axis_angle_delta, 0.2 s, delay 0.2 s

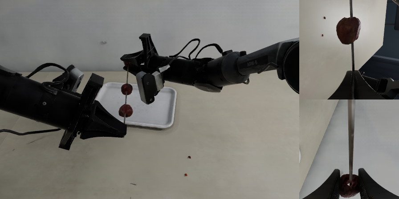R 514 34 166, 53 84 -14, 0 16 99, 22. L 268 36 177, 3 -86 -50, 2 -50 86, 2. Camera 1 -18 459, 77 -1 -63, -2 -100 -1

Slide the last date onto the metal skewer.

right position: -4.9 -0.1 0.0; rotation: 0.41 -0.91 0.02 0.4; gripper: 2.0
left position: 0.0 0.0 0.0; rotation: 0.09 0.98 0.19 0.1; gripper: 0.0
